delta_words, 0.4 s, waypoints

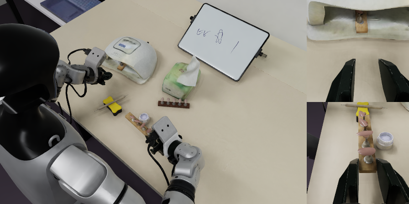R -15 681 393, -62 43 66, 72 -1 69, 21. L -175 685 649, 42 65 64, 83 1 -55, 28. Camera 739, -1 80 60, 100 1 0

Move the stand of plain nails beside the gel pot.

R left 24 down 44 away 14 tipnear 1 ccw 1 close 11 L left 1 away 1 tipaway 0 open 1
